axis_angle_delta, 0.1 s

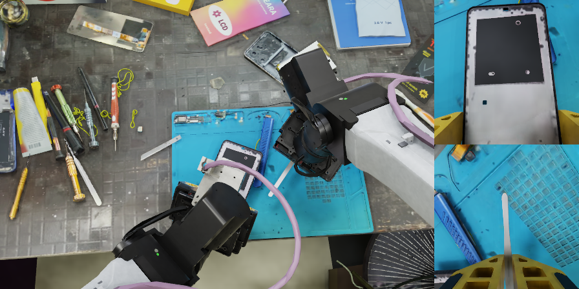R 298 -135 58, 16 2 -99, -63 -77 -12, 6. L 229 1 41, 52 -32 -79, -46 -89 6, 73. Camera 99 15 699, 33 -2 -94, -7 -100 0

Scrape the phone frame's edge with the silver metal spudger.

right position: -3.6 -1.2 -2.7; rotation: -0.13 0.96 0.23 10.5; gripper: 0.0
left position: 0.9 2.0 -1.5; rotation: 0.49 -0.19 0.85 7.0; gripper: 3.2
